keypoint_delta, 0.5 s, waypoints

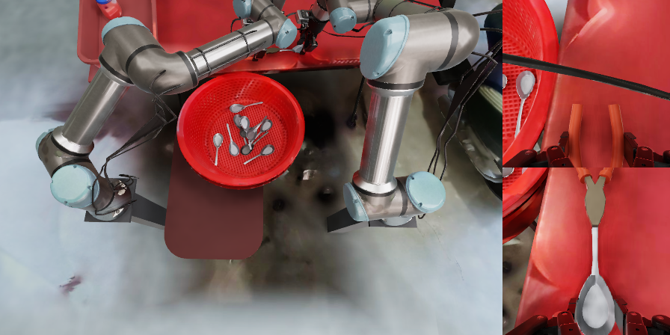R 198 962 830, -26 97 -4, -17 -1 98, 44. L -3 949 794, -27 96 -5, -17 0 99, 61. Camera 977, -1 95 30, 100 1 0

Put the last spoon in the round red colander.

R501502500494499538508500460 L500454500507499459493499540
